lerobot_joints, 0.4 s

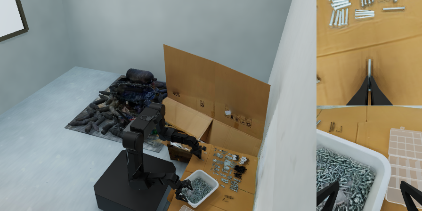R joints -5 5 -2 -114 -6 -1 69, 442 -229 104, 77 1 -63, -1 -100 -3, 99. L joints 3 -19 -10 108 19 4 -74, 400 224 20, 52 -11 -85, -20 -98 0, 3. Camera 663 -1256 1546, -34 76 -56, 91 41 0
{"right_j1.pos": -5.2, "right_j2.pos": 4.7, "right_j3.pos": -2.3, "right_j4.pos": -113.8, "right_j5.pos": -6.3, "right_j6.pos": -0.9, "right_j7.pos": 68.6, "right_grip.pos": 99, "left_j1.pos": 3.1, "left_j2.pos": -19.4, "left_j3.pos": -10.1, "left_j4.pos": 107.5, "left_j5.pos": 19.4, "left_j6.pos": 3.6, "left_j7.pos": -73.8, "left_grip.pos": 3}

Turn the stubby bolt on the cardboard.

{"right_j1.pos": -5.2, "right_j2.pos": 4.7, "right_j3.pos": -2.3, "right_j4.pos": -113.8, "right_j5.pos": -6.3, "right_j6.pos": -0.9, "right_j7.pos": 68.6, "right_grip.pos": 99, "left_j1.pos": 4.1, "left_j2.pos": -19.7, "left_j3.pos": -9.0, "left_j4.pos": 108.8, "left_j5.pos": 19.7, "left_j6.pos": 5.8, "left_j7.pos": -76.5, "left_grip.pos": 18}
